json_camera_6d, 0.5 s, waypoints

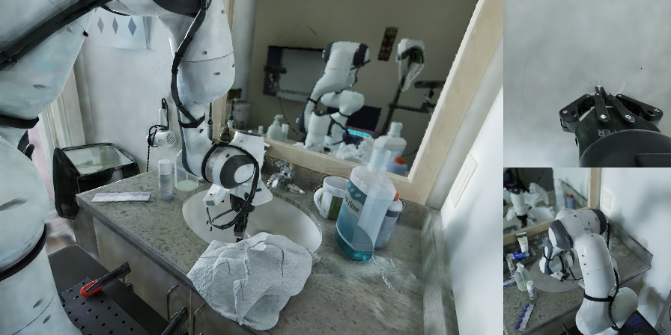R -37 224 771, -10 92 38, 13 -37 92, 7. Camera 403, 11 -92 -39
{"arm": {"position": [-0.037, 0.224, 0.771], "rotation": [-0.987, -0.140, 0.082, 0.128, -0.365, 0.922], "gripper": 0.007}}

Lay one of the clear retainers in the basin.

{"arm": {"position": [-0.040, 0.230, 0.782], "rotation": [-0.985, -0.150, 0.087, 0.138, -0.372, 0.918], "gripper": 0.031}}
